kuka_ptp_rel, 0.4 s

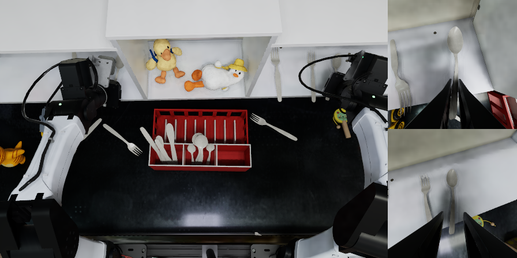R joints -17 108 82 -25 2 3, 476 -402 140, 59 -22 -78, -36 -93 0, 32. L joints 3 103 76 -24 9 11, 479 244 133, 63 -12 -77, -20 -98 0, 11. Camera 147 -3 848, 27 2 -96, 0 -100 -2

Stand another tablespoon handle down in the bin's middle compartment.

R: PTP_REL {A1 0.07, A2 -0.03, A3 -0.08, A4 -0.04, A5 -0.14, A6 -0.02}
R: GRIP(31.8)
L: PTP_REL {A1 0.00, A2 0.26, A3 0.12, A4 -0.10, A5 0.12, A6 0.08}
L: GRIP(6.9)
